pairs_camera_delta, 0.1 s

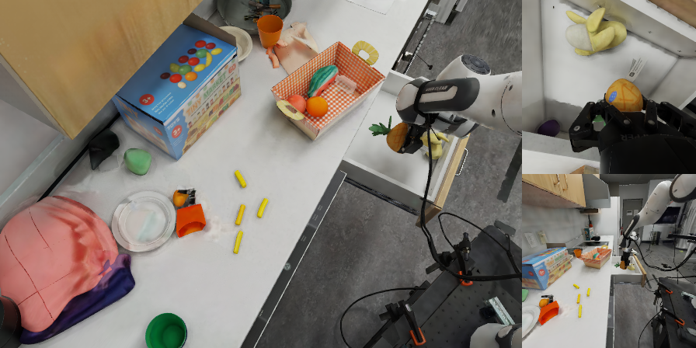R 420 -99 1142, -15 42 90, -15 89 -44, 70. Camera 906, 0 -45 -89

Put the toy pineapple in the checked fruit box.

position x=+9 y=+4 z=-32 rotation rx=-1.9 ry=+6.9 rz=+10.6 grip=-40
